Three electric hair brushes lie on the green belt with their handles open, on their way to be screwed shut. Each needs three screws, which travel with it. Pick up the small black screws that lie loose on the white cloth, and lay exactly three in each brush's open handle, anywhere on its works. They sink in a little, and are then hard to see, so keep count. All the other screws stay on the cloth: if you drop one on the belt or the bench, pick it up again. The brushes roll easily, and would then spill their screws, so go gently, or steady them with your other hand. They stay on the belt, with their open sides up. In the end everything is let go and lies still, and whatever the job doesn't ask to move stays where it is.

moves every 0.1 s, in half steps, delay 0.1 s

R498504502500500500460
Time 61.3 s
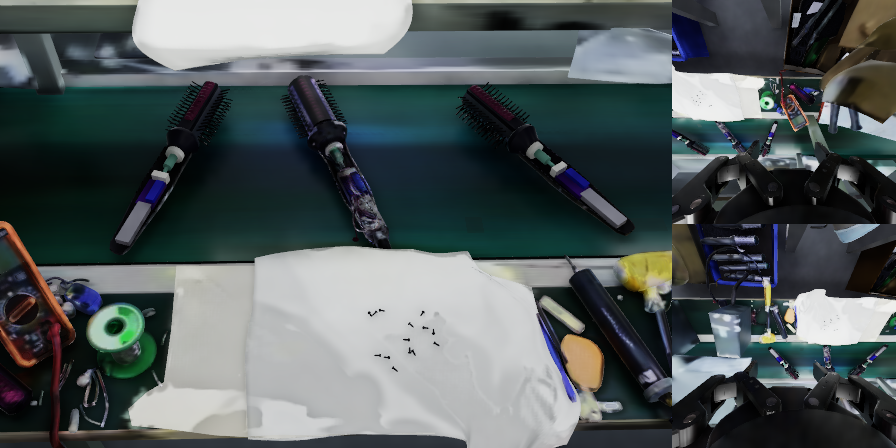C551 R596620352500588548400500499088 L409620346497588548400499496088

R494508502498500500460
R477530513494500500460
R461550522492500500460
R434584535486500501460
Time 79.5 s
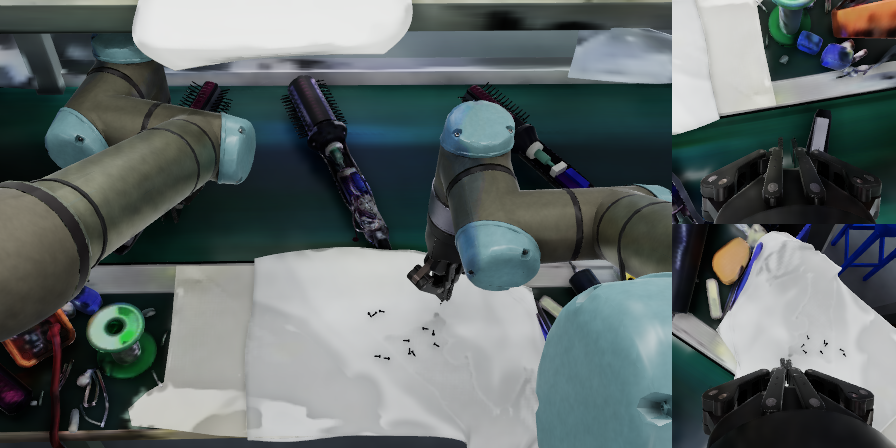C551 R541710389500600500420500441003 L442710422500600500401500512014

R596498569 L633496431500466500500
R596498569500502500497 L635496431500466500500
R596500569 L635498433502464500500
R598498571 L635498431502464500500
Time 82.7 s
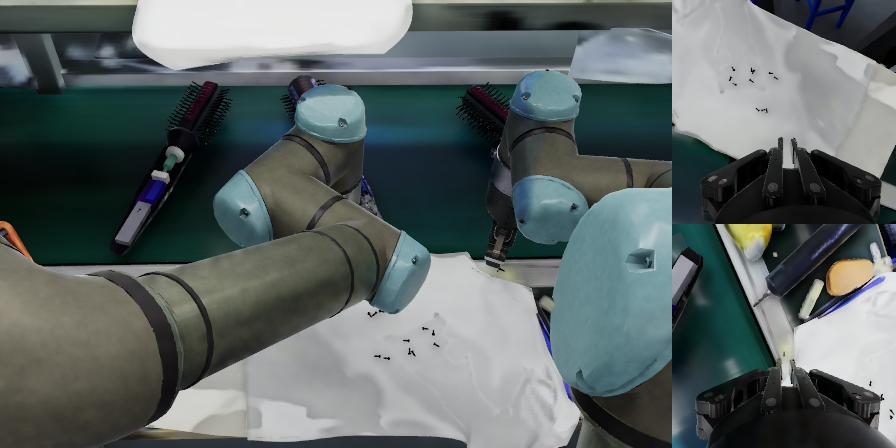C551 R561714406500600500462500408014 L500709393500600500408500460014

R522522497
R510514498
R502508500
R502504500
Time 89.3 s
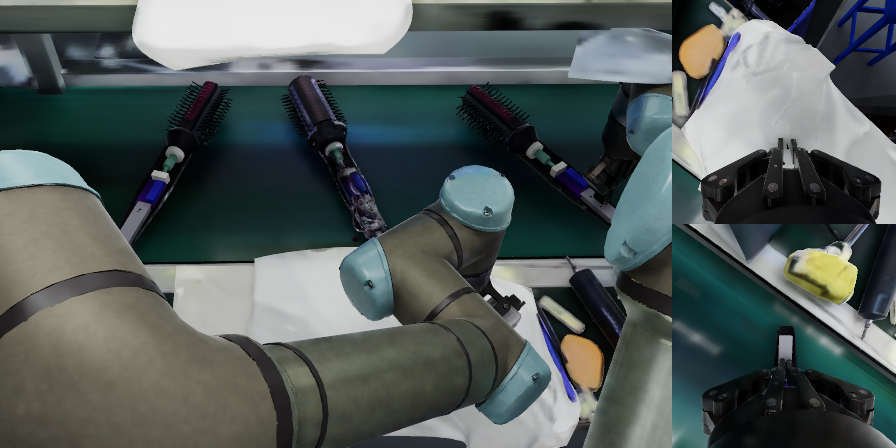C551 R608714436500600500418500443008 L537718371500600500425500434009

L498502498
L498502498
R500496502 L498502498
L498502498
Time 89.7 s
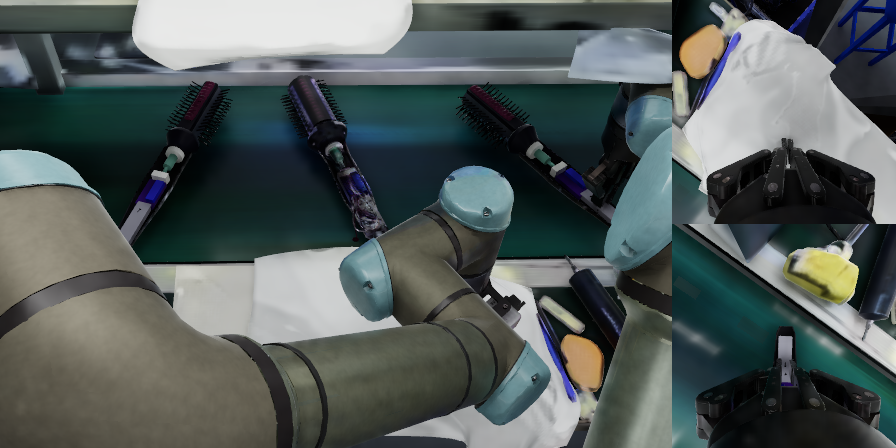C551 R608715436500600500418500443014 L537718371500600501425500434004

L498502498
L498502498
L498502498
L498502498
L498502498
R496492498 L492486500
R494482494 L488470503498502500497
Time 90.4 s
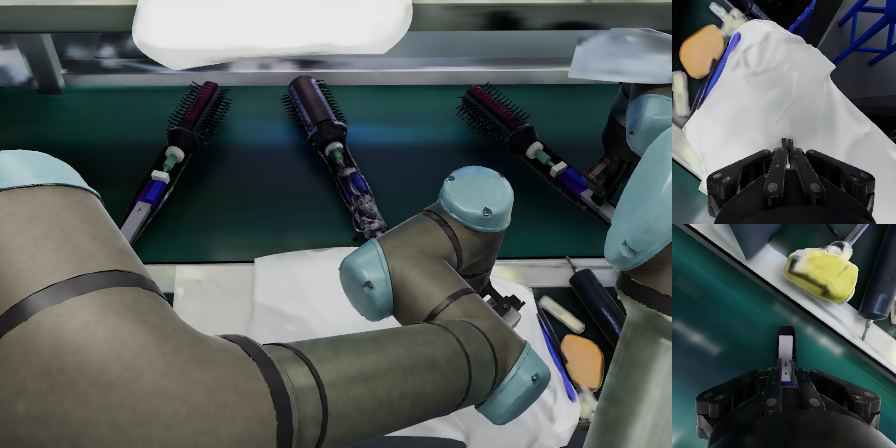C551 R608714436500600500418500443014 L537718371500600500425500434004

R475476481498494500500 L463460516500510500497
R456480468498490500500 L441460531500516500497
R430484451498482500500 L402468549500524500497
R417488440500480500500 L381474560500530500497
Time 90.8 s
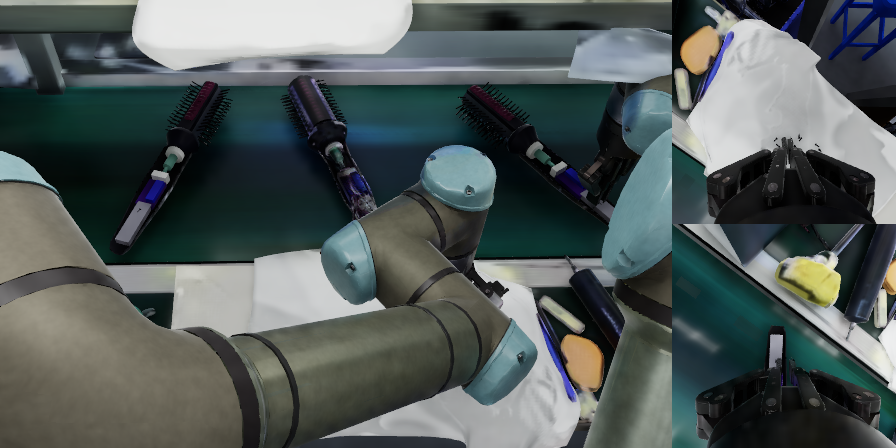C551 R603710433500600500421500439014 L530712375499600500421500439004

R405492433500478500500 L363484567500534498497
R404496431500480500500 L363490567500534500497
R402500431500478500500 L361496567500534500497
R402500431500478500500 L361496567500534500497
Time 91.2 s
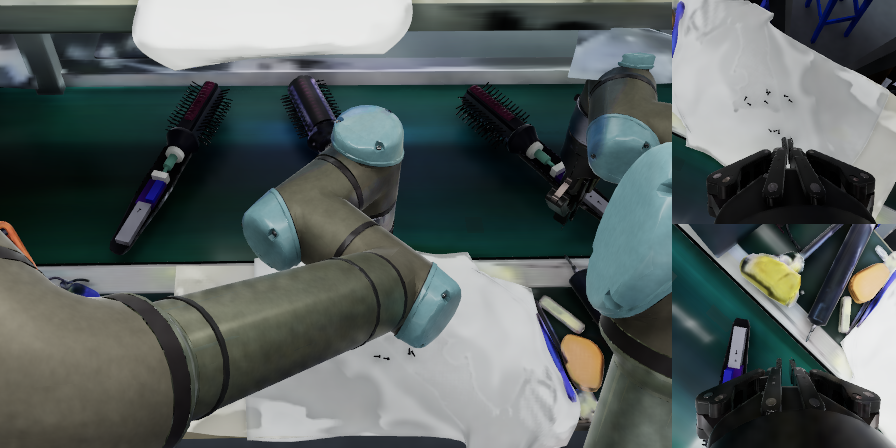C551 R587709421500600500429500429014 L506709386500600500410500457004

R402502431500478500500 L359498567500536500497
R403500433500478500500 L363496569500536500497
R403502433500478500500 L363498569500536500497
R402500431500478500500 L361500569500534500497
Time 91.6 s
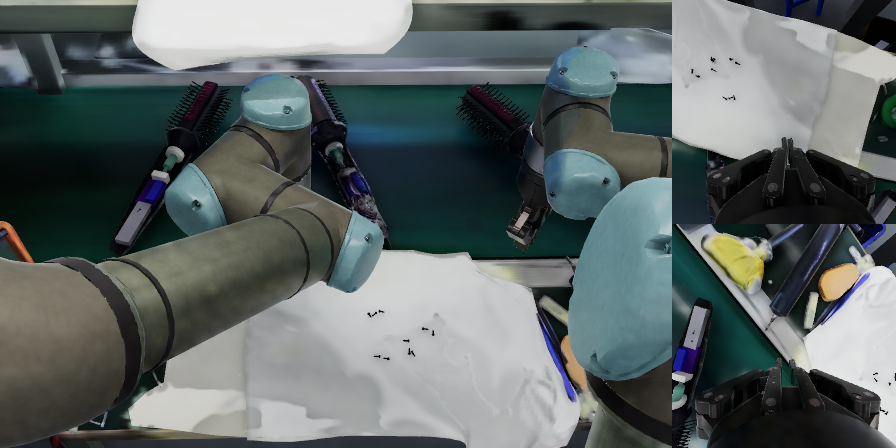C551 R569709408500600500440500420014 L481709398499600500402499478004

R402502431500478500500 L361500567500534500497
R404500431500478500500 L363498567500534498497
R402502431498478500500 L361500567500534498497
R404502431498478500500 L361500569500534500497
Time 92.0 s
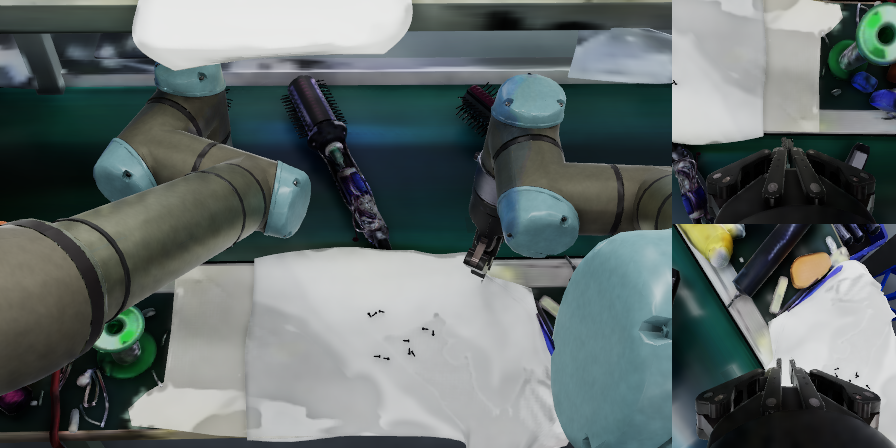C551 R552709396500600500451500413014 L456709411500600500400500500004

R405508433500478500500 L365502567500534500497
R409512434500478500500 L369502565500534500497
R425516446500482500500 L390504551500528500497
R442516457500486500500 L414504540500522500497
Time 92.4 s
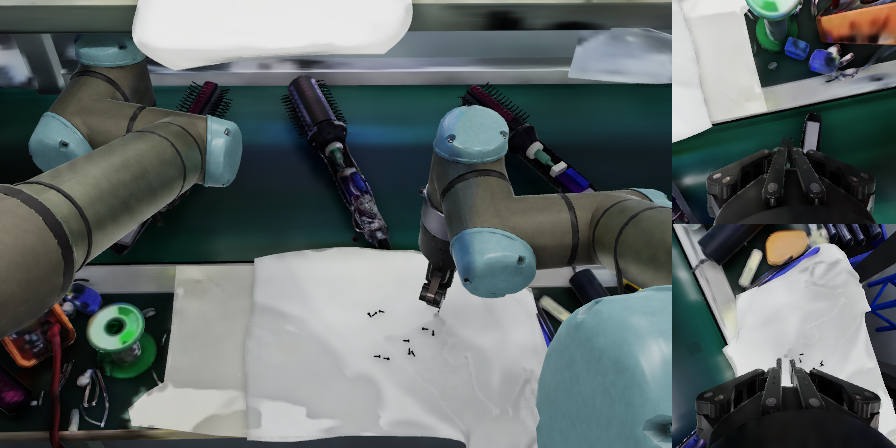C551 R535710384500600500464500407014 L432709422500600500402500521004

R467514476500494500500 L451502522500512500497
R481510485 L473502513
R494506496 L492500502
R498506496 L494500502
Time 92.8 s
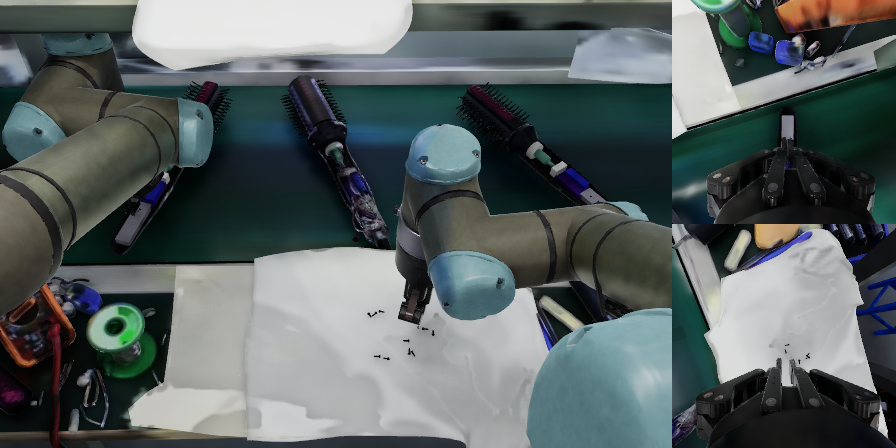C551 R529712380500600500468500405014 L424710427500600500404500529004

R500506498
R500504498
R500504498
R500504498
R500504498
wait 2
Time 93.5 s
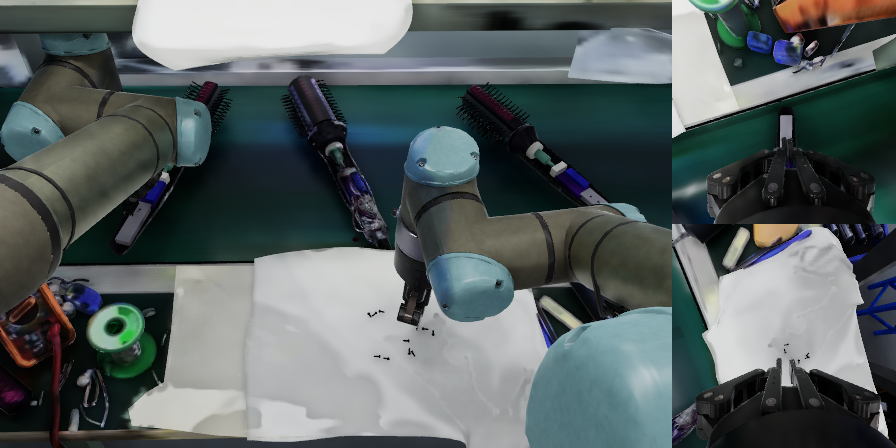C551 R529712380500600500468500405014 L423710427500600500404500528004

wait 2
R508506496 L500504500
R518512493 L500510500
R524520493 L500518500
R522522497500498500500 L500524498
R514522497 L500522498
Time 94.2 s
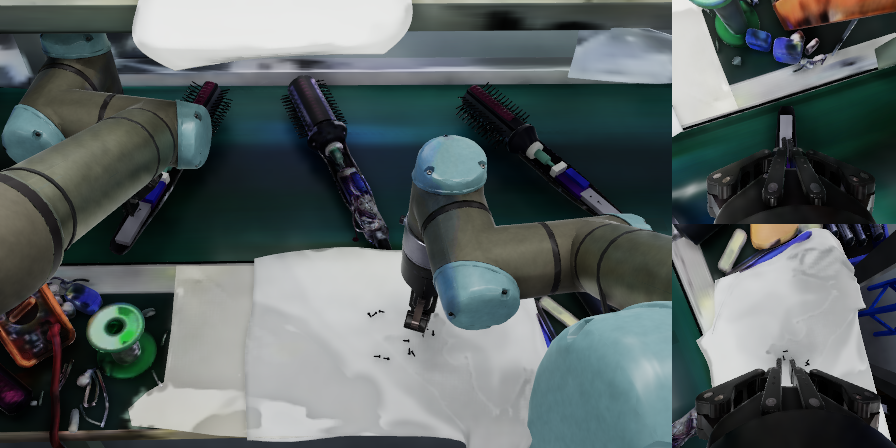C551 R531715378500600500468500405014 L423711427500600500404500528004

R506520500 L500518498
R502512500500500500486 L500510498498500500514
R500506502500500500486 L500508498498500500511
R500502502500500500486 L500504498500500500511
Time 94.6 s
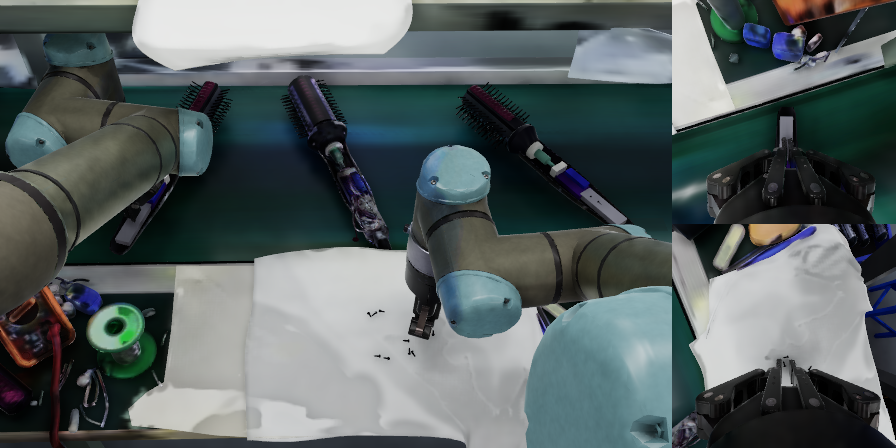C551 R533718378500600500469500405009 L423714427500600500404500528009

hold
hold
hold
hold
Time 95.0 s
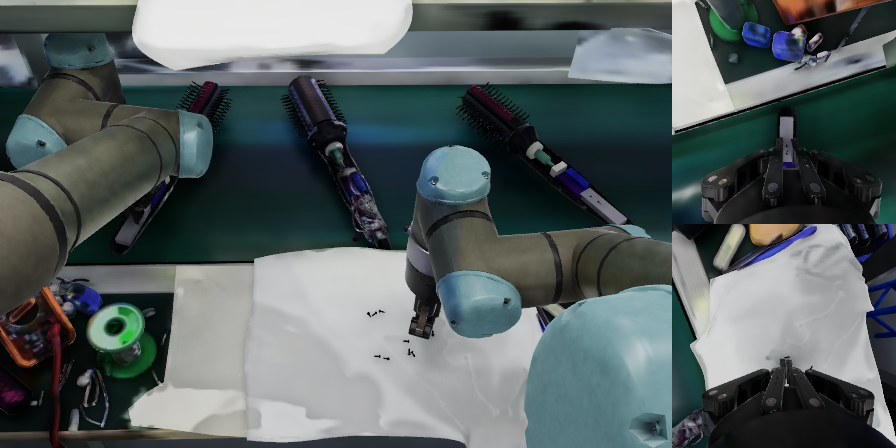C551 R533718378500600500468500405004 L423714427500600500404500528014

R504484502 L504488500
R506468504 L508480498
R525458519502506500497 L535474486
R540458534502510500497 L561478477500498500500
R567466553502516500497 L600482459
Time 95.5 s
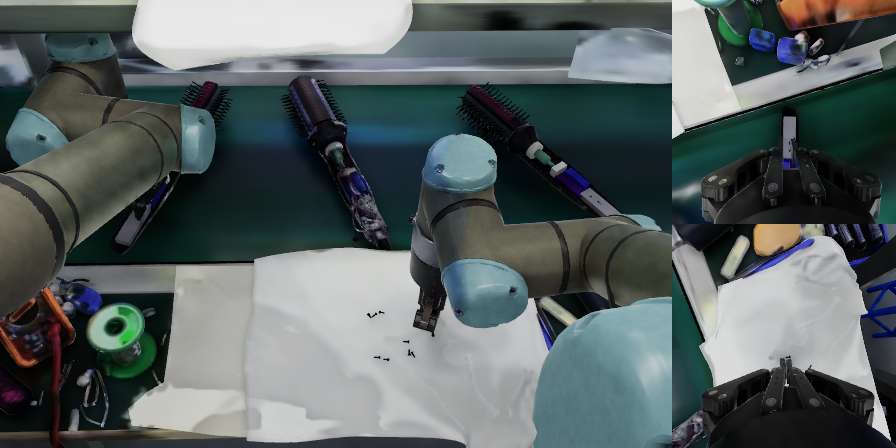C551 R536713380500600499466500406004 L428711425500600500404500528014

R581470562500518500497 L618488450500496500500
R594482569502522500497 L635492445500496500500
R594490569500522500497 L637496445500494500500
R594496569502522500497 L639500443500494500500
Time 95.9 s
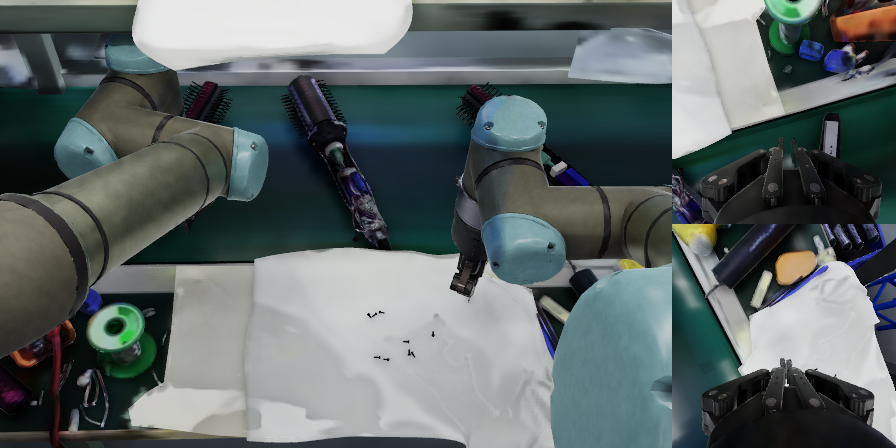C551 R549709390500600499456500410004 L448709417500600500403500526014

R594498569500522500497 L639502443
R593500567500522500497 L637502443500496500500
R596498569500522500497 L637500445500496500500
R596498569502522500497 L637500443500494500500
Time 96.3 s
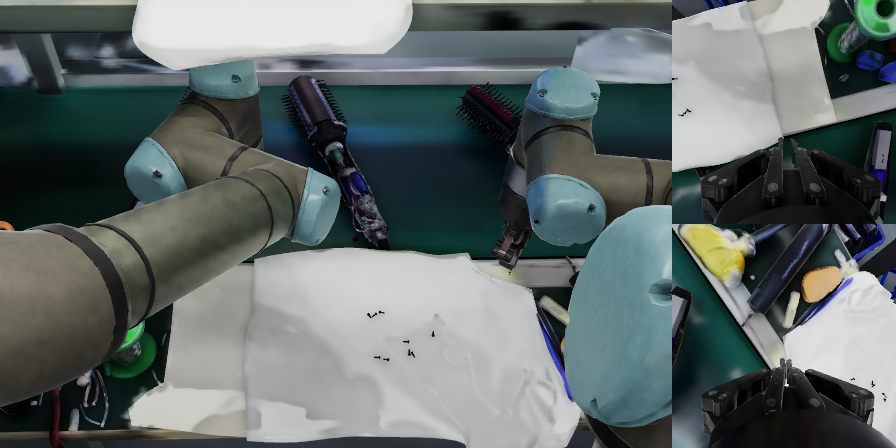C551 R568709404500600499443499418004 L476709405500600500403500522014

R596498569502522500497 L637500443
R594498569500522500497 L637502443500494500500
R594498569500522500497 L637502443
R596498569500522500497 L637502443500494500500
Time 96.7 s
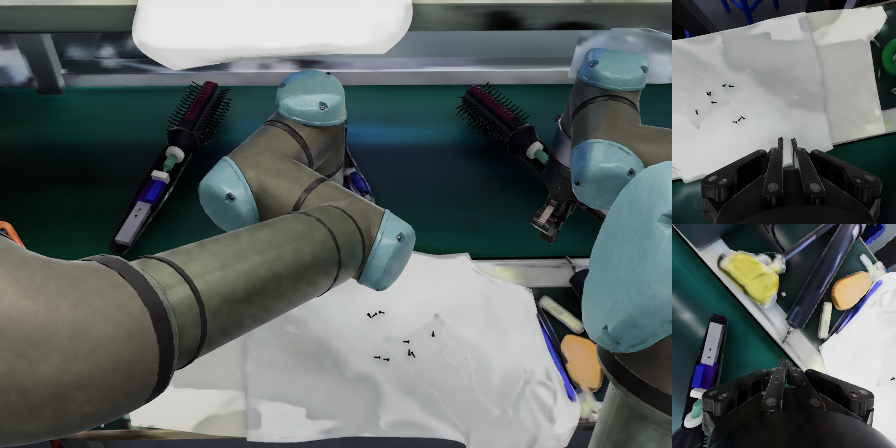C551 R583709414500600500433500426004 L498709396500600500402500520014

R596500569502522500497 L637504443
R593500567500522500497 L633508445500494502500
R589502564500522500497 L630514448
R573502552500518500497 L606518455
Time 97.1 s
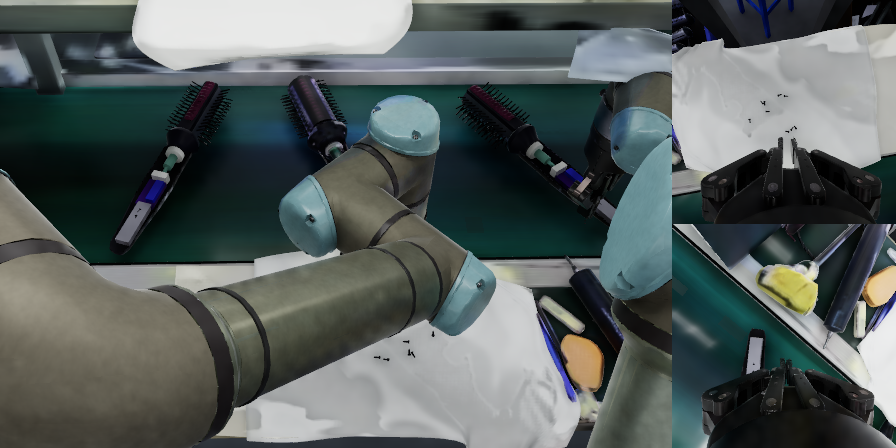C551 R600710427500600500423500436004 L522709387500600500401500517014

R560502543502514500497 L584520464500498500500
R533500524500508500497 L547516480
R521500515 L527512489
R506500504 L508506498
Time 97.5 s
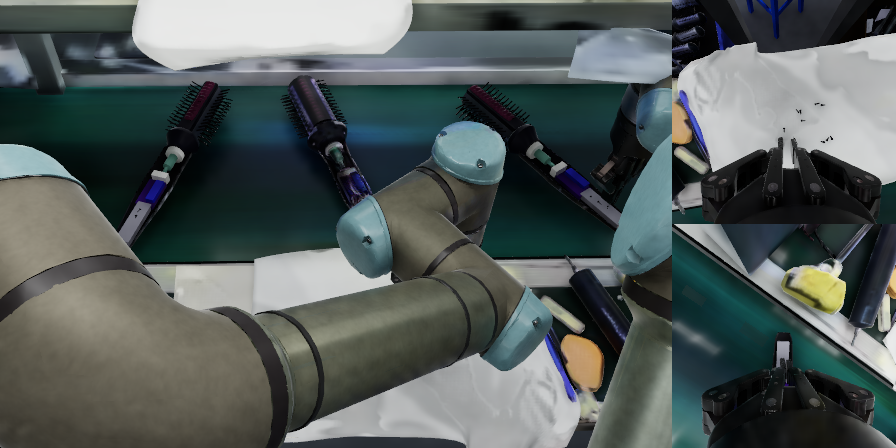C551 R609710433500600500418500442004 L536712381500600500401500515014

R504500504 L506504498
R502498502 L502504500
R502498502 L502504498
R502498502 L502504498
R502498502
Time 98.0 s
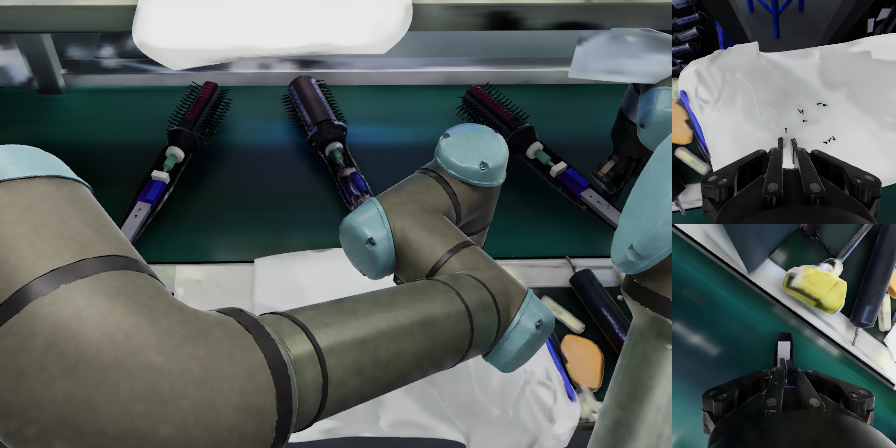C551 R610710433500600499418499442004 L537712381500600500401500515014

R502498502
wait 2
R502504500 L498506490
R502508500 L497512478
R500516500 L497520472
R498522498 L497522476
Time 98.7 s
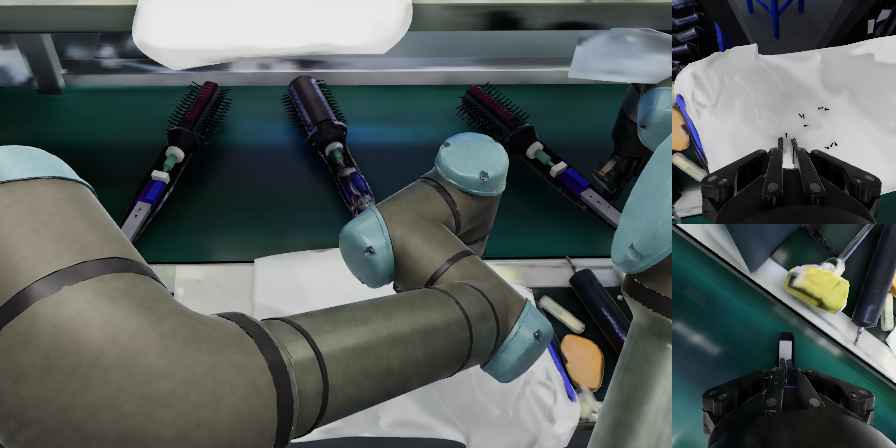C551 R610711434500600500418500442004 L536714378499600500401499515014

R498522498 L497520486
R498518498 L500518494
R498512498500500500514 L500510500500500500485
R498508498500500500511 L500506500498500500485
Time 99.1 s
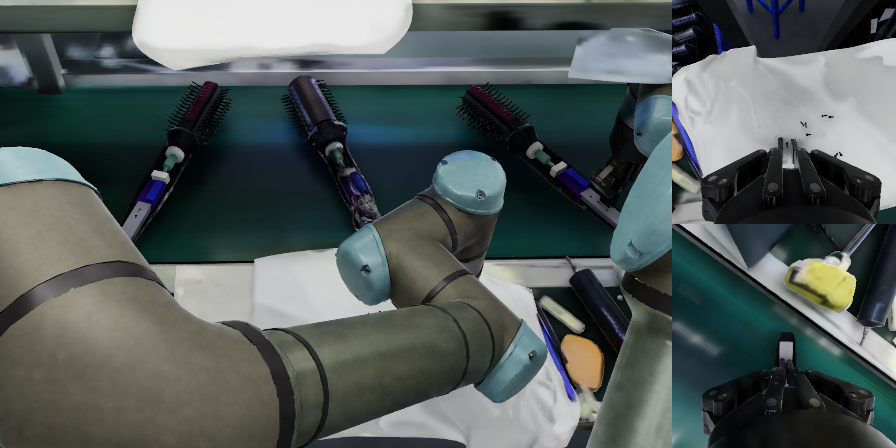C551 R610714434500600500418500442004 L536718376500600500401500515014

R498504498500500500511 L498502500498500500486
hold
hold
hold
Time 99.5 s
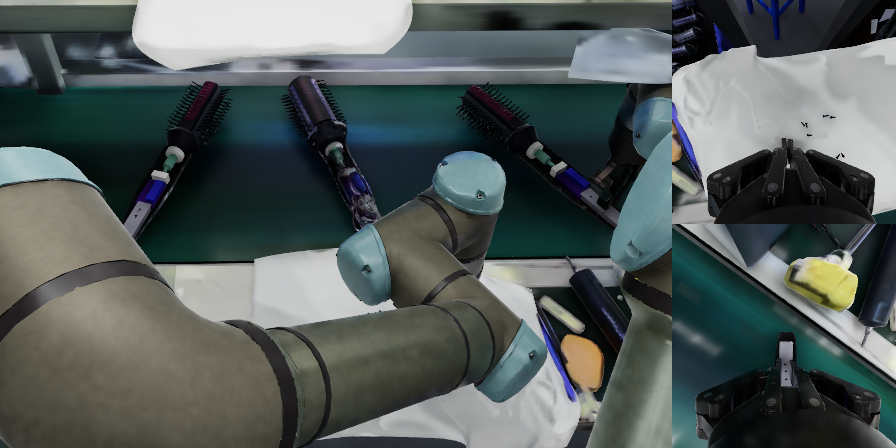C551 R610714434500600500418500442015 L536718376500600500401500515003

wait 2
R498490496 L494486502
R494482494 L490470502
R471474477500492500500 L465458516
R450474466502488500500 L443456527
R419478444502480500500 L404464543502502498497
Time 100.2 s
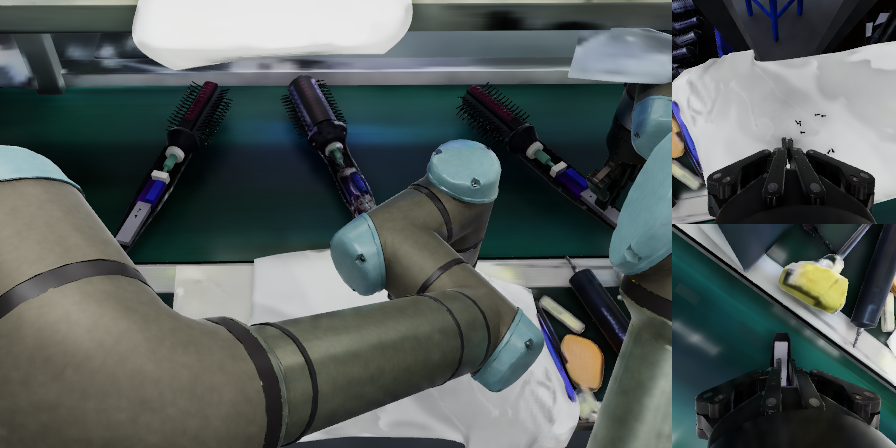C551 R607712431500600500420500440015 L532714377499600499401500515003

R405480433502476500500 L382472550502504500497
R388486421500472500500 L367482559502506500497
R388490421500472500500 L365488559
R386494422500472500500 L363494559500506498497
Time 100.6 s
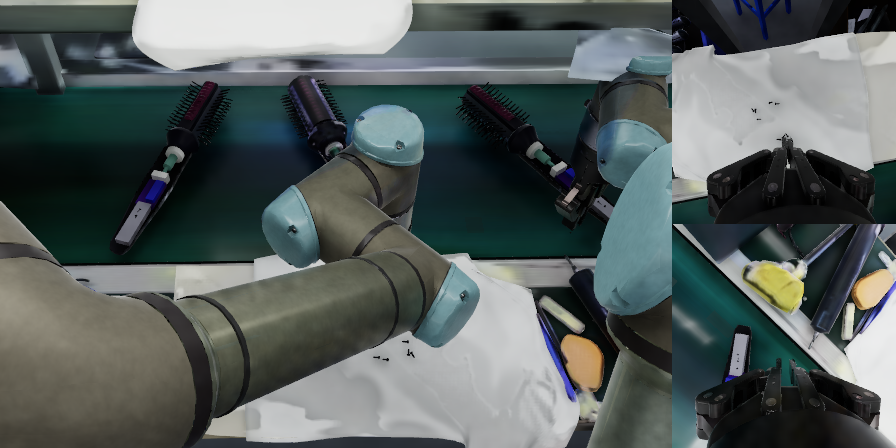C551 R589710419500600500429500429015 L511710386499600500402499518003

R388494421502472500500 L365494559
R388494421502472500500 L365496559500506500497
R386496420502472500500 L365496557
R386496422500472500500 L363496559502506500497
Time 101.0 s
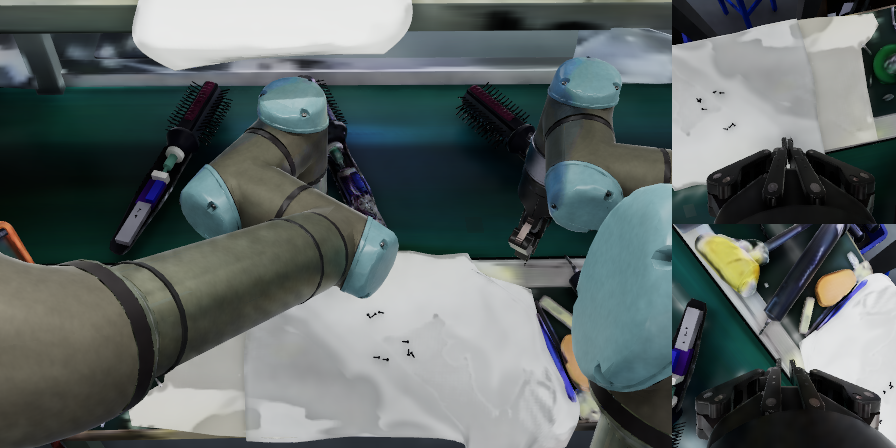C551 R569710404500600500443500418015 L486709396500600499402500521003

R386496422500472500500 L365496559
R388494421500472500500 L363498561500506498497
R388496419502472500500 L365498559500504500497
R388496419502472500500 L363498559500506500497
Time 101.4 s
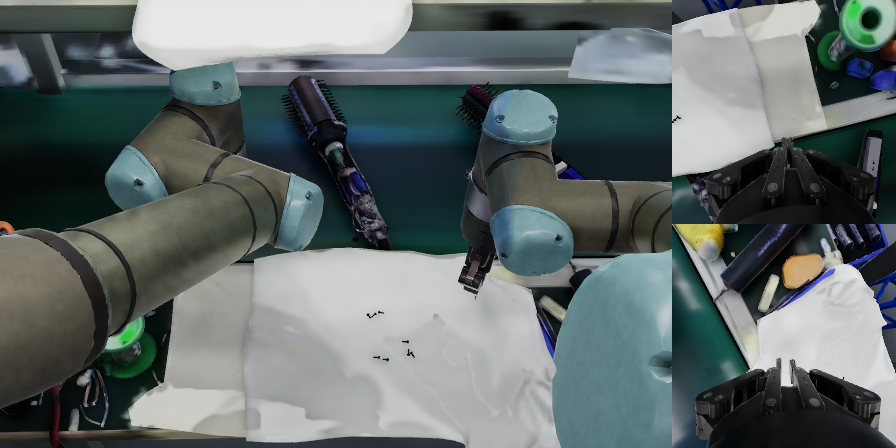C551 R548710389500600500458500409015 L461709407500600499403500523003

R386498420502472500500 L365498559
R390502423500472500500 L367498559500506500497
R392506425500472500500 L371500556
R413510440500478500500 L394500545
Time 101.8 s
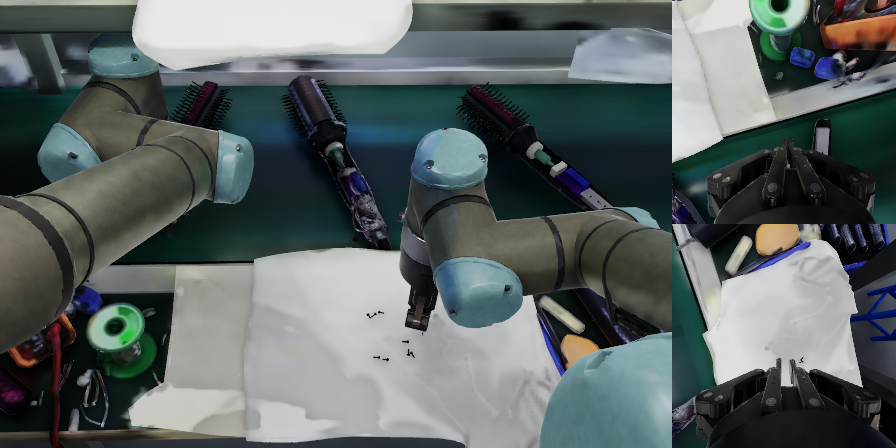C551 R528710375500600500475500403015 L437709417500600499404500527003

R430510451502482500500 L416502536502502500497
R461510474500490500500 L453500522
R479508485 L475500513
R496504498 L494498506
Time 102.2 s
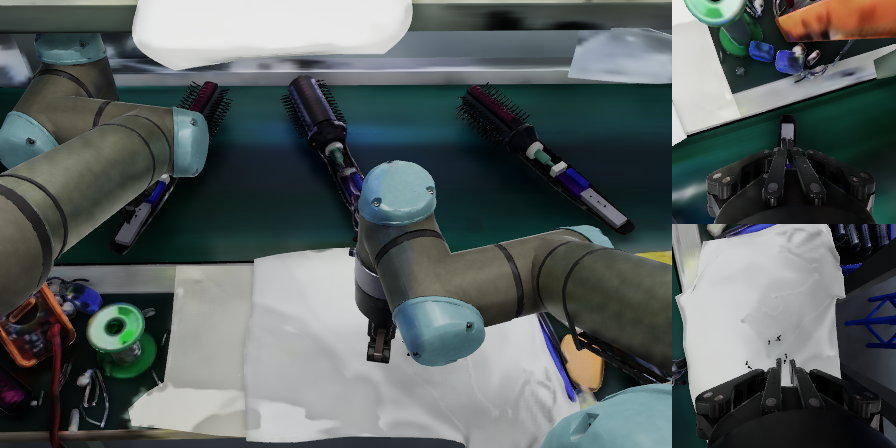C551 R516713367500600500485500401015 L423710423500600500404500528003

L496498502
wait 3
R510504500 L500502502
R520510497 L500506502
R526520495 L500514502
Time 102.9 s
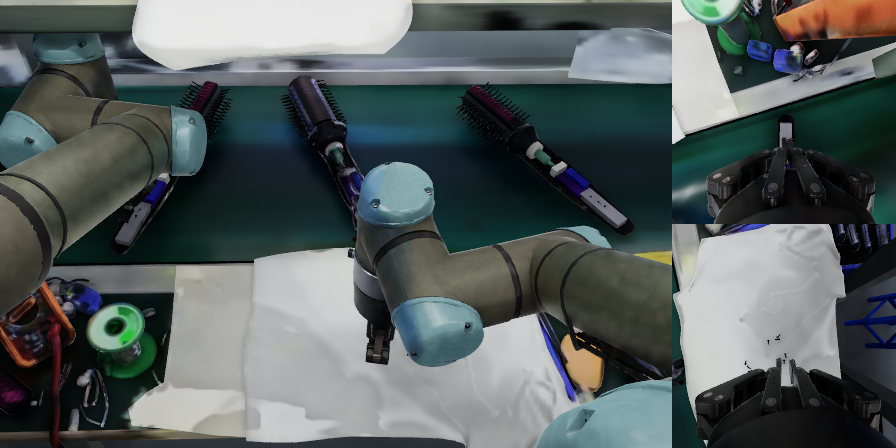C551 R517713366500600500485500401015 L422710423500600500404500528003

R524524495 L500522500500498500497
R516524495 L500520500
R510522496 L500516500
R502512498500500500485 L500508500500500500514
